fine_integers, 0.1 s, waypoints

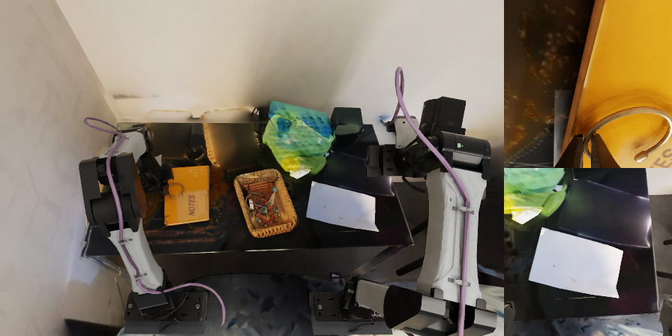R 280 -299 307, 48 -2 -88, 0 -100 2, 90. L 334 295 36, -12 -17 -98, 36 -92 12, 4. Camera -89 30 893, 52 -1 -86, 0 -100 1
28018,-29864,30692,30257,25,7708,8960,33362,29460,3638,29345,5369,-2242,435

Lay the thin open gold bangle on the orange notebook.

28015,-29859,30700,30257,29,7712,8960,33357,29430,3649,29371,5312,-2176,1734
